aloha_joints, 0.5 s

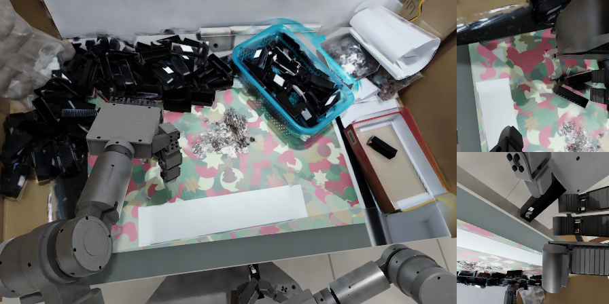R joints -101 86 -144 108 59 -63 56, 207 -32 -10, 60 19 -77, 10 -98 -16, 17, tips -60 -76 128, -63 -103 127, -35 -108 115, -6 -90 64. L joints -88 -123 -94 108 7 -45 -149, 489 158 93, -40 -18 -90, 84 33 -43, 122, tips -62 51 146, -93 189 127, -70 213 123, -11 105 34. Camera 276 105 655, 34 -17 -92, -12 -98 13
[-1.533, -2.141, -1.633, 1.893, 0.128, -0.783, -2.609, 0.95, -0.062, 0.051, 0.146, -0.093, 0.189, 0.127, -0.070, 0.213, 0.123, -0.011, 0.105, 0.034, -1.758, 1.498, -2.514, 1.879, 1.022, -1.093, 0.971, 0.14, -0.060, -0.076, 0.128, -0.063, -0.103, 0.127, -0.035, -0.108, 0.115, -0.006, -0.090, 0.064]

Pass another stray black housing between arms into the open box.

[-1.527, -2.133, -1.640, 1.847, 0.128, -0.737, -2.620, 0.96, -0.062, 0.050, 0.146, -0.093, 0.189, 0.127, -0.069, 0.212, 0.123, -0.011, 0.105, 0.033, -1.758, 1.498, -2.514, 1.879, 1.022, -1.093, 0.971, 0.13, -0.059, -0.076, 0.128, -0.063, -0.102, 0.126, -0.035, -0.107, 0.115, -0.006, -0.090, 0.064]
